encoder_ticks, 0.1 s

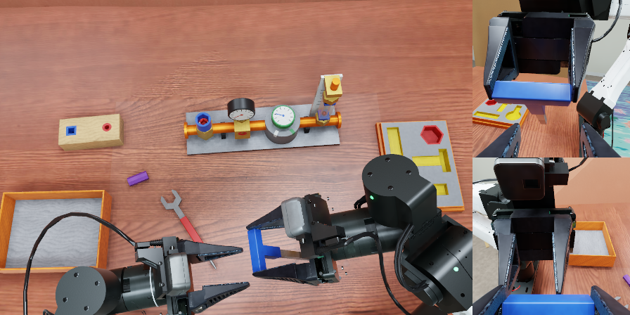R joints 38 54 51 -26 -55 -21, 123 18 321, -10 96 -28, 99 9 -6, 55. L joints -22 17 18 3 60 -7, 103 53 298, 14 -99 4, -99 -14 6, 41. Camera 37 41 896, 35 1 -94, -3 -100 -2
2486,2661,2626,1755,1418,1811,55,1801,2241,2252,2081,2732,1971,41

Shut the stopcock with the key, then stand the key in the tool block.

2491,2649,2649,1751,1401,1818,14,1761,2267,2271,2087,2683,1991,40
